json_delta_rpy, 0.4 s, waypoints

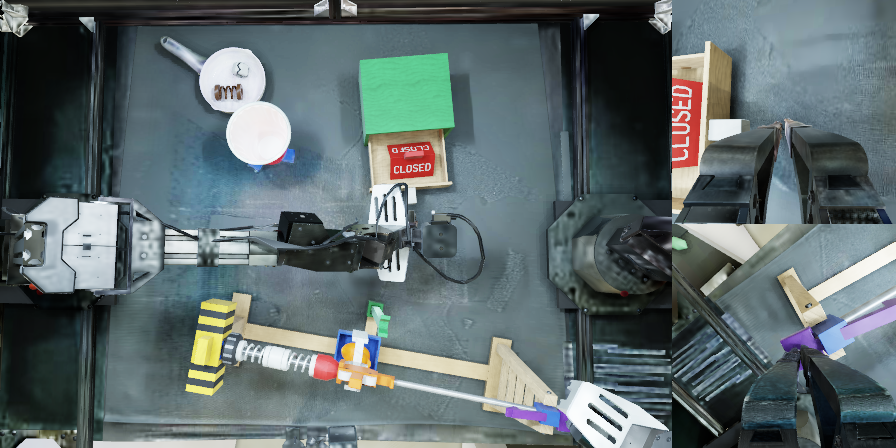R -210 -307 238, -21 15 -97, 61 79 -1, 0. L 54 -134 30, 24 -52 -82, -97 -8 -23, 0. Camera -9 -22 846, 7 2 -100, 1 -100 -2

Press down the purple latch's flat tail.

{"right": {"position": {"x": 1.1, "y": 0.3, "z": 19.1}, "rotation": {"roll": 0.1, "pitch": 0.0, "yaw": -0.1}}, "left": {"position": {"x": 10.7, "y": 0.0, "z": 0.1}, "rotation": {"roll": 0.0, "pitch": -0.1, "yaw": 0.1}}}
